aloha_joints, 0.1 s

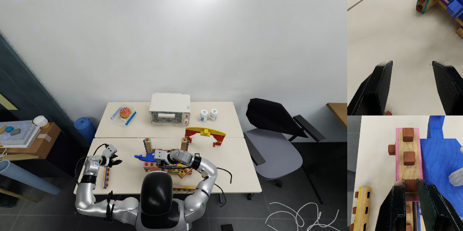R joints -83 -48 46 -16 64 59 33, 254 34 143, 1 71 -70, 100 -2 0, 13. L joints -66 105 -49 6 -62 40 -58, 284 263 151, 42 -48 -77, -69 -72 7, 43. Camera -111 -44 1030, 63 -2 -78, -2 -100 1
[-1.151, 1.829, -0.859, 0.101, -1.088, 0.697, -1.015, 0.53, -1.457, -0.844, 0.808, -0.277, 1.121, 1.032, 0.584, 0.16]

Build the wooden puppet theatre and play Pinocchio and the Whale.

[-1.126, 1.884, -0.881, 0.107, -1.307, 0.940, -0.755, 0.54, -1.437, -0.841, 0.844, -0.273, 1.121, 1.066, 0.579, 0.00]
